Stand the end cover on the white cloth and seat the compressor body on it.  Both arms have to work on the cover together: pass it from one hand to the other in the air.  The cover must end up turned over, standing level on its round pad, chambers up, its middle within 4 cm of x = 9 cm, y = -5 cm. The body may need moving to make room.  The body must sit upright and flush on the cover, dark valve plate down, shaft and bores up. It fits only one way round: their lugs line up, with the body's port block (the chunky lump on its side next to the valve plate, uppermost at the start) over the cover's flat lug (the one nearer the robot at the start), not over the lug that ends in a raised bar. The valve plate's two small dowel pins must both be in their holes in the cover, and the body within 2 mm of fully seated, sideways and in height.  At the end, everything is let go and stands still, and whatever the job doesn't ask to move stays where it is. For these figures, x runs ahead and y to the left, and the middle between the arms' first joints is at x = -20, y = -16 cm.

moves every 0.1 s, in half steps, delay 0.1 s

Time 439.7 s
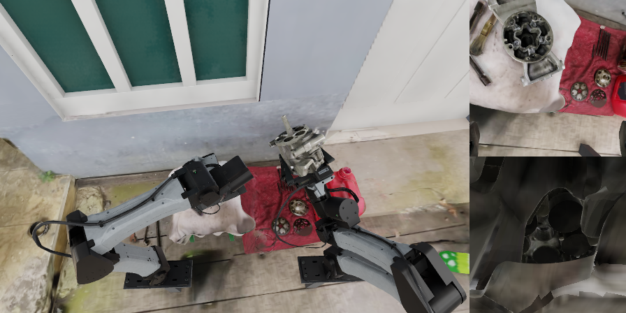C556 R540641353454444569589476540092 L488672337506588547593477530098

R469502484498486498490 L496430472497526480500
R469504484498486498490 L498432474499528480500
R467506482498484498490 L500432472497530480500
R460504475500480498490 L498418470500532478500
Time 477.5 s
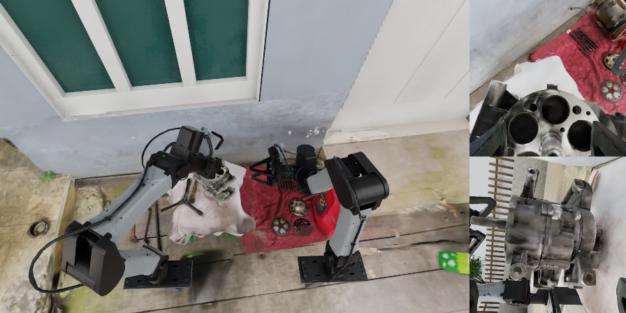C556 R514698367401510505511597520098 L481680368536576554584499445059

L458552441466498524511
L462508447477500518516
L467468461489500511511
L470442470497498508516
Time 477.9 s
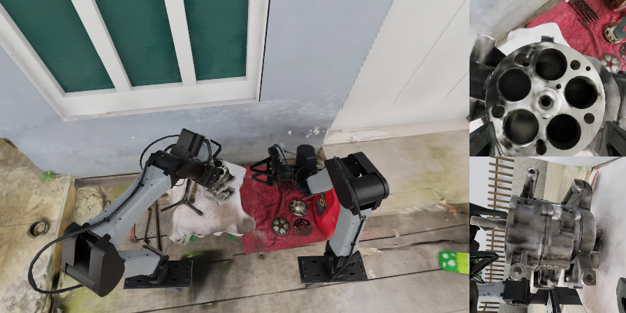C556 R514698367401510505511597520098 L477683360531585543584498445078

L470444468495498508511
L470460470491498509513
L472472476491498509508
L477494482491498509500
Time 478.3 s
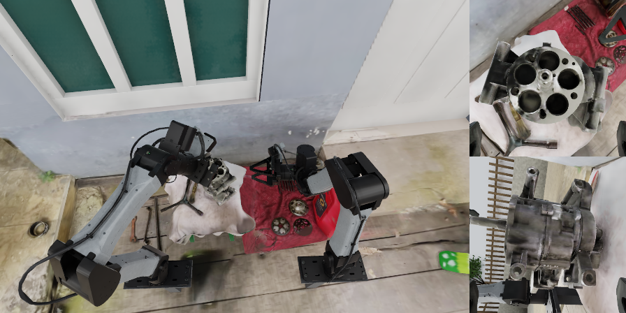C556 R514698367401510505511597520098 L475669357531583546584498445096

L483512487489500509500
L485524487487500509500
L485528489487498509500
L485528489487498509500
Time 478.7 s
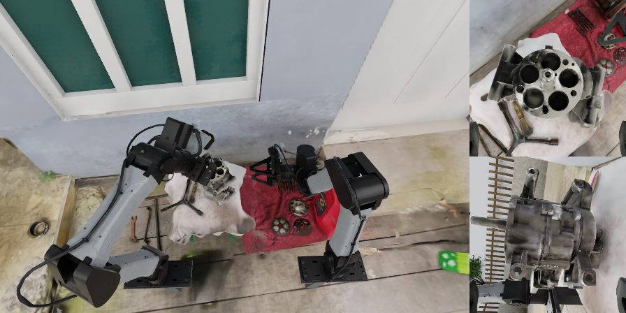C556 R514698367401510505511597520098 L474666356531583547584499445098

L485528489487498509500
L485528489487498509500
L487528489487498509500
L487528489487498509500
L490524493491500509500
L490524493491500507500
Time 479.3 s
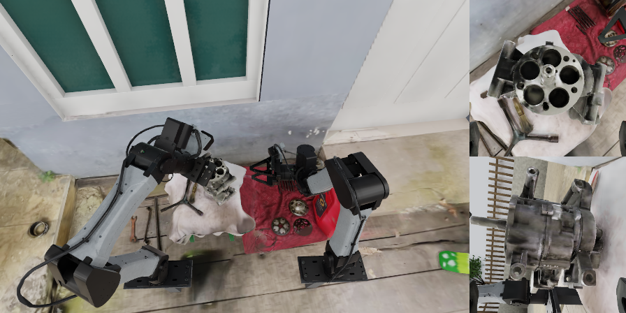C556 R514698367401510505511597520098 L473667356531583546584499445098

L490524493489500507500
L491524491489500507500
L491524491489498507500
L490524493491498507500
L492524493491498507500
L492524493489498507500
L492524493489498507500
L492524493491498507500
L492524493491500507500
L492524493489498507500
L492524493489498507500
L492524493491498507500
L492524493491500507500
L492524493489498507500
L493524491489498507500
L492524493491498507500
L492524493491498507500
L492524493489498507500
L492524493489498507500
L492524493491498507500
L492524493491498507500
L492524493491498507500
L492524493489498507500
L492524493489498507500
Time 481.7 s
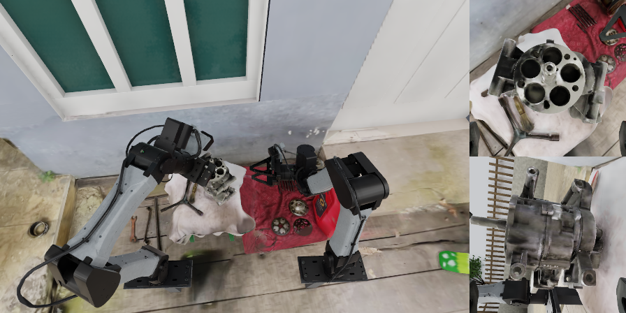C556 R514698367401510505511597520098 L473667355530584545584499445098

done
